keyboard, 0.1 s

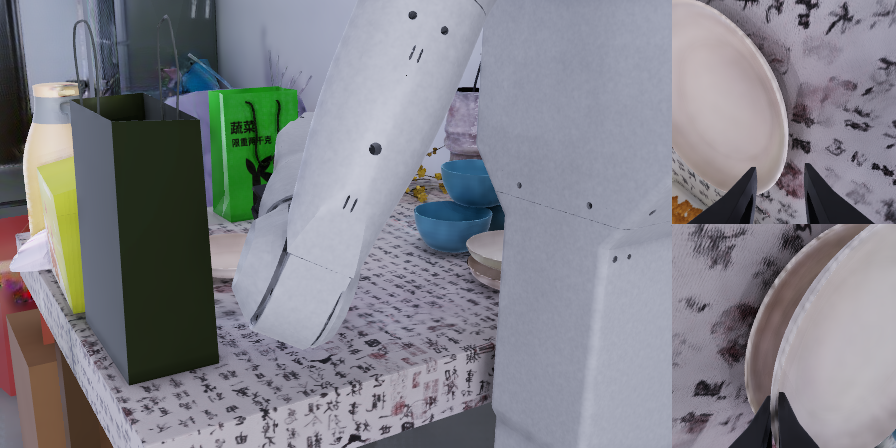R 407 400 1171, -43 89 16, -83 -46 33, 4. L -106 391 1188, -32 87 37, 57 49 -65, 29. Camera 461, 0 29 96, 100 0 0

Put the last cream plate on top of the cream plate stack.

R> d1 f4 x4 L> a3 f11 w2 x1
